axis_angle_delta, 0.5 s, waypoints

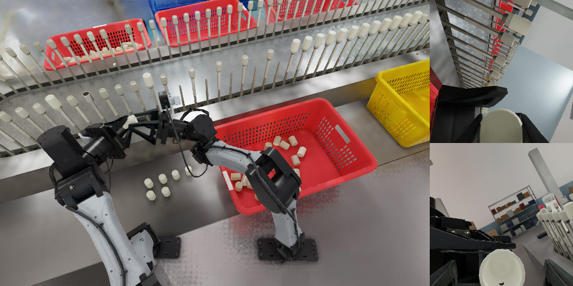R 268 234 375, -9 92 39, 85 27 -45, 65. L 262 255 376, 91 -34 -22, 34 31 89, 28. Camera -116 -4 874, 54 3 -84, 2 -100 -2

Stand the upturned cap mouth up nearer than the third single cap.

right position: 0.2 0.2 0.1; rotation: 0.17 -0.59 -0.79 1.0; gripper: 6.6
left position: 0.0 0.0 0.0; gripper: 2.3
